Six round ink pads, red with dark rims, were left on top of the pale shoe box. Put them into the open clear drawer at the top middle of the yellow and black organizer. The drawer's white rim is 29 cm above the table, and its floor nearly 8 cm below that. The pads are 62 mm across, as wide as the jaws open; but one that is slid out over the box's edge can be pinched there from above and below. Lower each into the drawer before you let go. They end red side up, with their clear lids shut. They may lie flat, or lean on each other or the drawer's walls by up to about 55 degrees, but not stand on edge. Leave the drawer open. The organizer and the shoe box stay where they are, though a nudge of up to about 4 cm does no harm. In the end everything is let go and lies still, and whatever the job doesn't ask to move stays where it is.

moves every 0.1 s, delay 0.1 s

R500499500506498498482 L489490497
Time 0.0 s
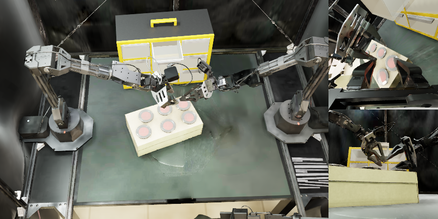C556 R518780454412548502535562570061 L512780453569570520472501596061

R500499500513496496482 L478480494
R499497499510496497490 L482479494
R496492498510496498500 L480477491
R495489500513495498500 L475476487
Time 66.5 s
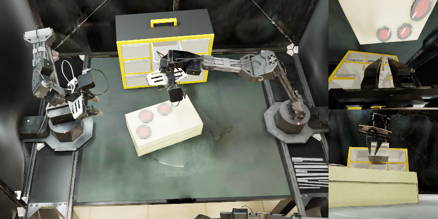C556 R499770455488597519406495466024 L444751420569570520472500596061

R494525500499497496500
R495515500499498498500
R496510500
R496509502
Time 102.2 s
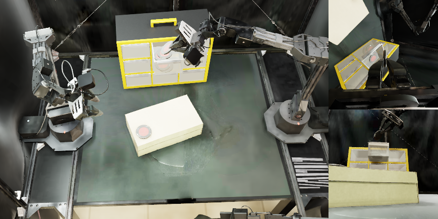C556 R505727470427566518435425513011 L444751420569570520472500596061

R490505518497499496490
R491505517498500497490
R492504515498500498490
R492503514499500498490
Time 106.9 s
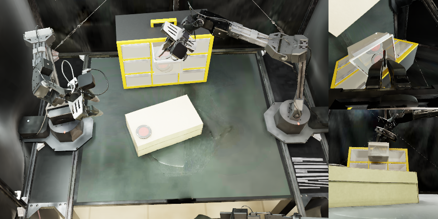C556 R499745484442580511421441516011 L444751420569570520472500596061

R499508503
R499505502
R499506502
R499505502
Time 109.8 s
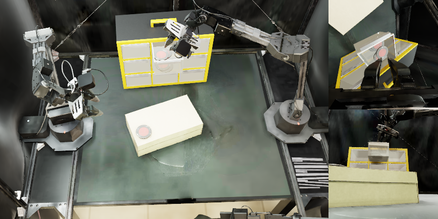C556 R503739482445583511418444513023 L444751420569570520472500596061

R496483469508488499500
R491490469509487499500
R487497470511485499500
R488500477508488499500
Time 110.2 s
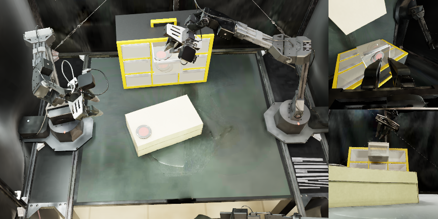C556 R502734472444582510417445493023 L444751420569570520472500596061

R485506472508487498500
R483512472509486497500
R485511476508489498500
R483512473508487499500
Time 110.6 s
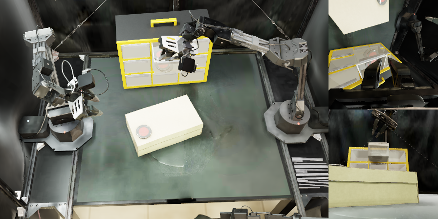C556 R498737462445583509418449474023 L444751420569570520472500596061

R481515474509486498500
R484514477508488498500
R483516475508488498500
R481517474510486498500
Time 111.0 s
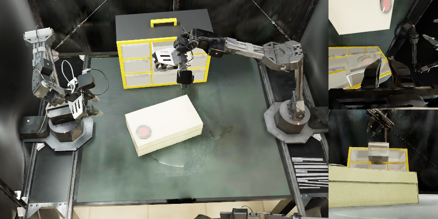C556 R493742454446584509422454457023 L444751420569570520472500596061

R483515478508488499500
R483516475508487499500
R481519474509486498500
R483517478509488498500
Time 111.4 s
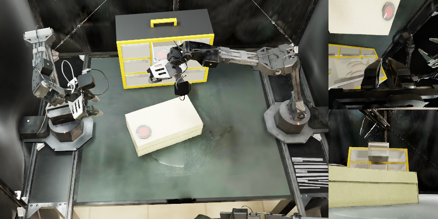C556 R488749446447584508429461441023 L444751420569570520472500596061

R483519475509487498500
R481521475509486499500
R483520477508488499500
R483522477508488498500
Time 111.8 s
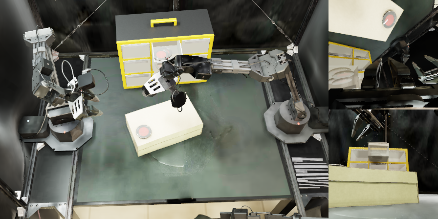C556 R483757438449585508439470427023 L444751420569570520472500596061

R482523476509487498500
R482526476509487498500
R484528478508489499500
R486529481507490499500
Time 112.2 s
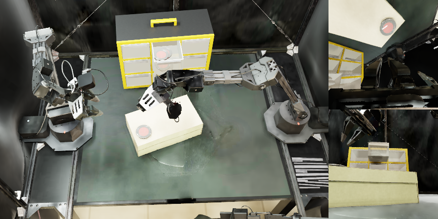C556 R477767430450586509450479416023 L444751420569570520472500596061

R487526485506492499500
R489520487505493500500
R492512493503495500500
R495509494502497500500
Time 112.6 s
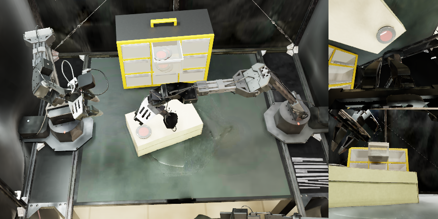C556 R474777425452587509457486411024 L444751420569570520472500596061

R496509497
R497509497
R497508496
R499510497501498500500
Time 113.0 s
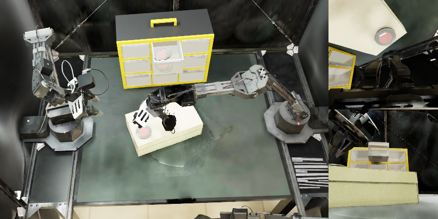C556 R472780425451587509458486410024 L444751420569570520472500596061

R500510497
R500510498
R500509498
R500507497
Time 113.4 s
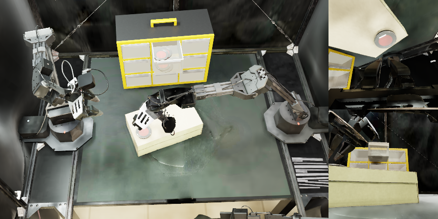C556 R472783424451587509459486410024 L444751420569570520472500596061

R500505498
R501503498
R501502499
R501500498
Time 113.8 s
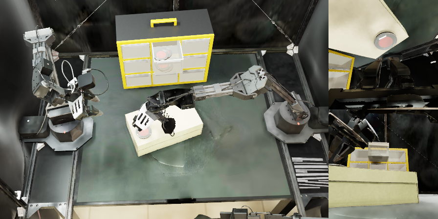C556 R472784424451587509459486410024 L444751420569570520472500596061

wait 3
R501500497
R501499497
R501501499
hold
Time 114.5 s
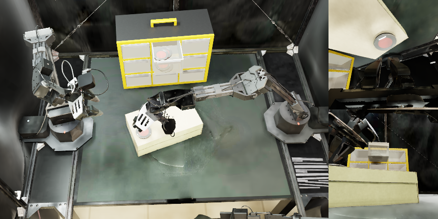C556 R472784424451587509460486409024 L444751420569570520472500596061

hold
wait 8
R499506500501500500519
R498513498501500500519
R499519498500500500510
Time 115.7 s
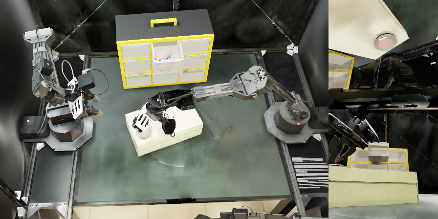C556 R472785424451587510460487409037 L444751420569570520472500596061

R500523498
R503518498
R505510496
R510505495498504497500
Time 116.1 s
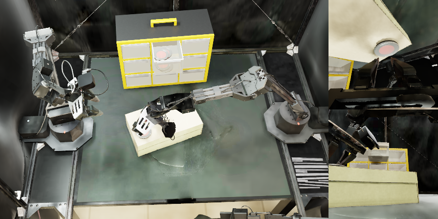C556 R473791424451587510460487409042 L444751420569570520472500596061

R514499493496507495500
R522501491493512490500
R526501489491514488500
R526501489491515488500
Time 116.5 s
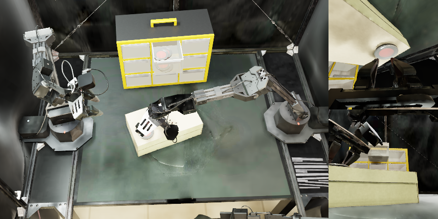C556 R478791422458590510449486415042 L444751420569570520472500596061

R525501488492514488500
R522500487494509492500
R519501488496504495500
R514499489
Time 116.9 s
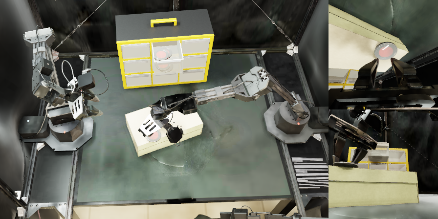C556 R486791420470595509436487424042 L444751420569570520472500596061

R512499491
R507493493
R503484495
R501476496498505507500
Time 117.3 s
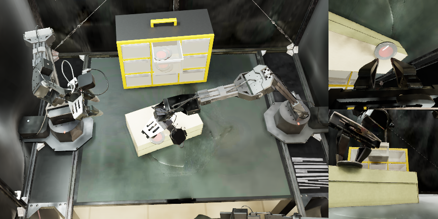C556 R489791418473596508435488425042 L444751420569570520472500596061

R499470497496509515500
R502472496495510519500
R505478495495510520500
R507486492495511520500
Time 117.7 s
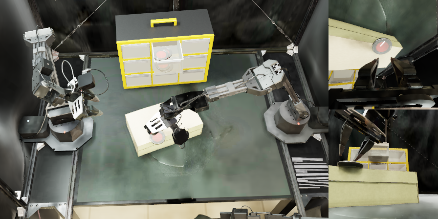C556 R490784417456590508430472435042 L444751420569570520472500596061

R508489490495511520500
R509493490495510519500
R510496490495510519500
R510498489495510519500
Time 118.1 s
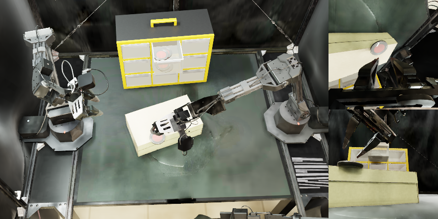C556 R493782413438578511429451449042 L444751420569570520472500596061

R510498489496510519500
R510502489497509519500
R510502489498509519500
R510505490498508518500
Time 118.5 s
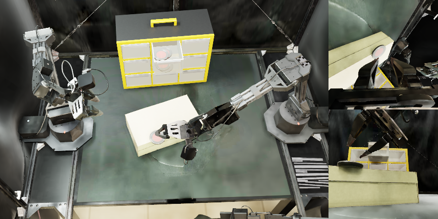C556 R496783410425564517435434463042 L444751420569570520472500596061

R509505491499508518500
R508506492499509519500
R508512494499510518500
R507517494499511517500
